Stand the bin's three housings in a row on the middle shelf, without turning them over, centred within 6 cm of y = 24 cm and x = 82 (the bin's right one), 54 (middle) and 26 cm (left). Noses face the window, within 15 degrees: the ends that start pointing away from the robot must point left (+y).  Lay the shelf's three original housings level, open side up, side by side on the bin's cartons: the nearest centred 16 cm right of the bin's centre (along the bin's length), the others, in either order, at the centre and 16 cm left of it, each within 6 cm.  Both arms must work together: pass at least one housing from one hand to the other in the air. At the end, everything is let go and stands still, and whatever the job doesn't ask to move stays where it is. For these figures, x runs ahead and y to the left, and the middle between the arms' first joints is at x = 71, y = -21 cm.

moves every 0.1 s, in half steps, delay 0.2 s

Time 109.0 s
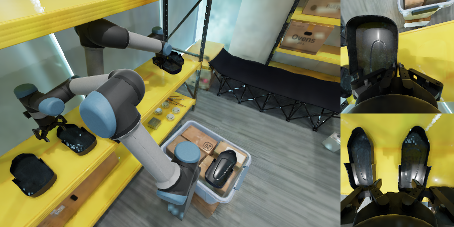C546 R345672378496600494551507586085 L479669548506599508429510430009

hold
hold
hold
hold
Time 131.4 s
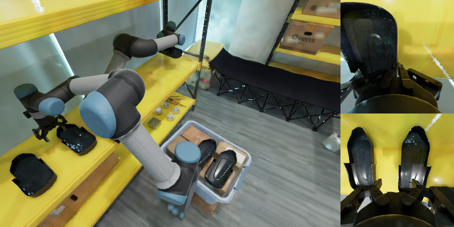C546 R345672378496600494551507586085 L485674620480593531439513422006

L586508315498552498494
L576512295498554498494
L563518279498556500494
L546522266498558500494
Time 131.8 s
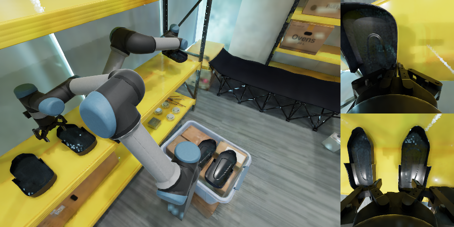C546 R345672378496600494551507586085 L495673602486593533425513435006

L529528259498560500494
L509532254500560500494
L494536257500558500494
L476540262500556500494
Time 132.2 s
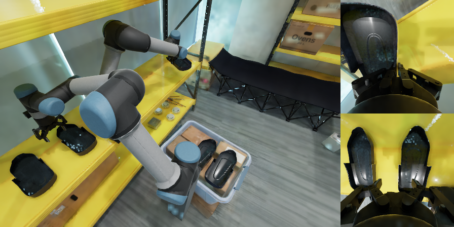C546 R345672378496600494551507586085 L502675576495593535412512454006

L462542273500554500494
L452542287500552500494
L446542307500548500494
L444540329500542500494
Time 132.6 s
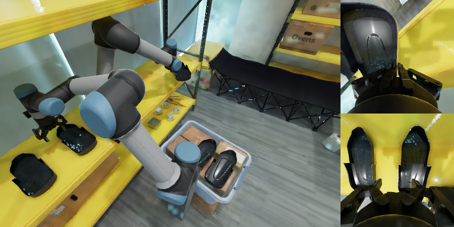C546 R345672378496600494551507586085 L501679551502593536404513473006

L445536356500536500494
L452530385500528500494
L464524415500520500495
L476518446500512500495
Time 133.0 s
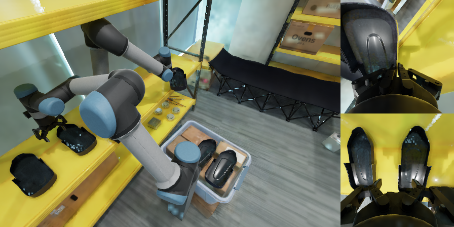C546 R345672378496600494551507586085 L494683527510593535401513494005

L486512466500508500495
L492508481
L496506489
L499506492
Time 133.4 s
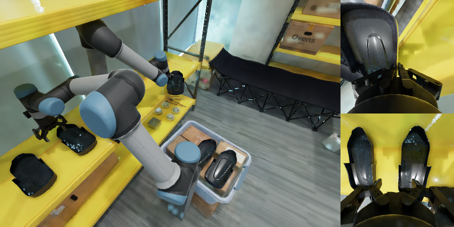C546 R345672378496600494551507586085 L490685519512593535401513500005

L499506494
L499506496
L499504496
hold
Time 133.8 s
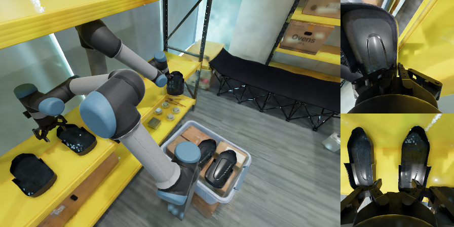C546 R345672378496600494551507586085 L490685519513593535401513501005

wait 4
L508506497
L525526483500504500495
L552554460500510500495
L581588430500518498495
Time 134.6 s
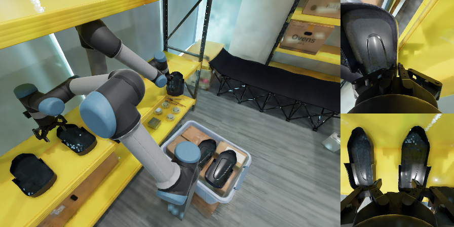C546 R345672378496600494551507586085 L490686518513593535401513501005

L607622395498526498495
L622650357498532498495
L626672322498538498495
L595638352500530498495
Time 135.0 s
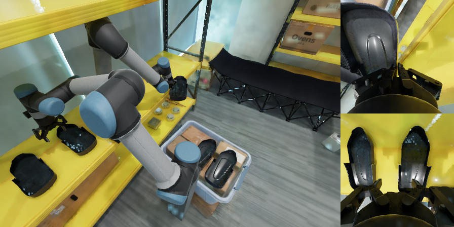C546 R345672378496600494551507586085 L499695511515593533401514508005

L582646330500534498495
L567650311500536498495
L552660285500542498495
L535626325500534498495
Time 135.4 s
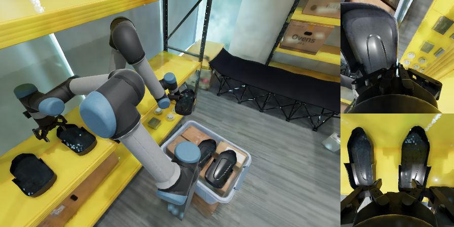C546 R345672378496600494551507586085 L512713491521593530403515522005

L517624318498536498495
L496616316498538498495
L481614310498540498495
L467606311498542498495
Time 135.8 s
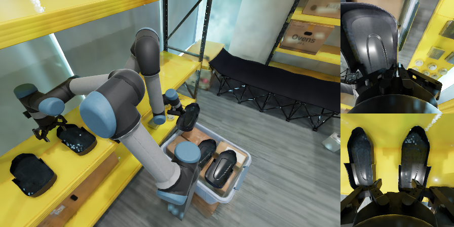C546 R345672378496600494551507586085 L518730468526593526408516536005

L456592327500540500495
L453572354500536500495
L454554384500528500495
L463536419500520500495
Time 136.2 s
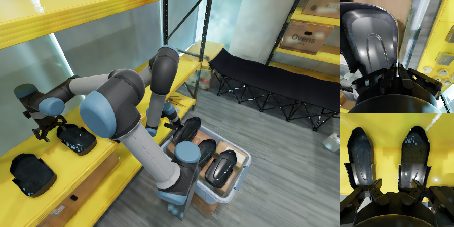C546 R345672378496600494551507586085 L515743445531593520416517551005

L474522450500512500495
L485514472500508500495
L492508487
L495504495
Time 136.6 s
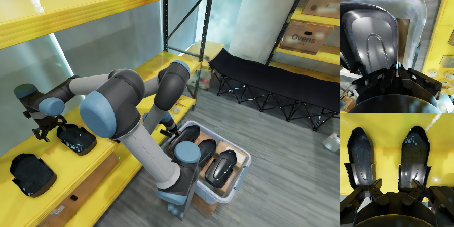C546 R345672378496600494551507586085 L510748434533593517421517559005

L496502499
hold
hold
hold
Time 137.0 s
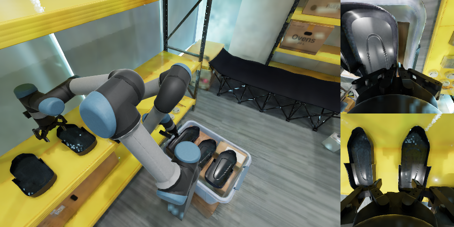C546 R345672378496600494551507586085 L510749433533593516422517560005

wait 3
L500502500
L500504500
L500506500
L502508500
L502508500
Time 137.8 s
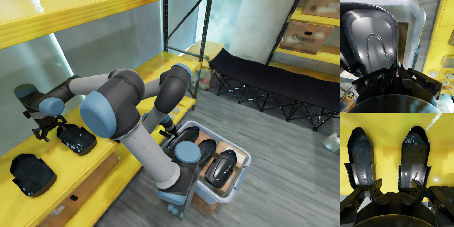C546 R345672378496600494551507586085 L509749433533593516422517561005

L502508500
L502506500
L504506499
L504506499502500500495
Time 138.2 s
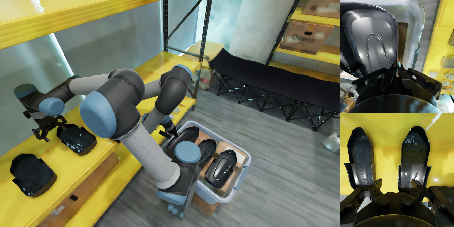C546 R345672378496600494551507586085 L509750433532593516422516561005

L504508497
L504508497
L502508498
L502508498
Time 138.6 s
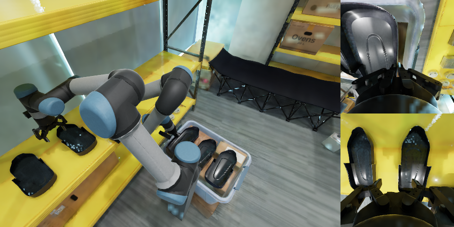C546 R345672378496600494551507586085 L509751433532593517422516561005

L504506497
L504506499
L504506499
L504508499
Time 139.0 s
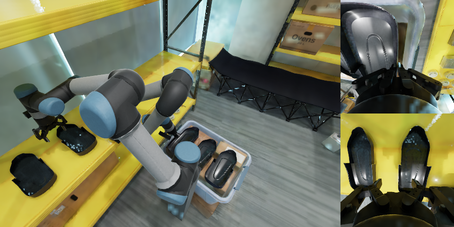C546 R345672378496600494551507586085 L509752433532593517422516561005

L504508499
L504508499
L504508499
L504508499
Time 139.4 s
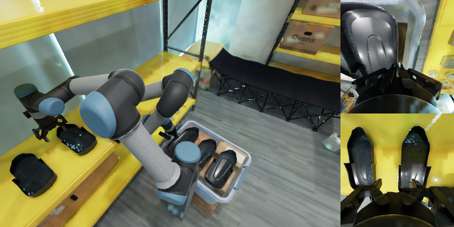C546 R345672378496600494551507586085 L509752433532593517422516561005

L504508499
L504508499
L504508499
L504508499
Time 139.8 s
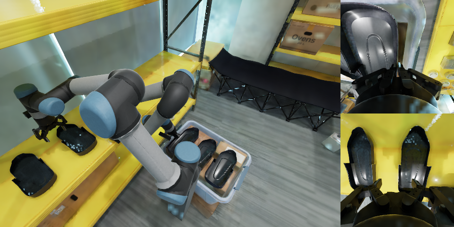C546 R345672378496600494551507586085 L509753433532593517422516561005

L504508499
L504508499
L504508499
L504508499
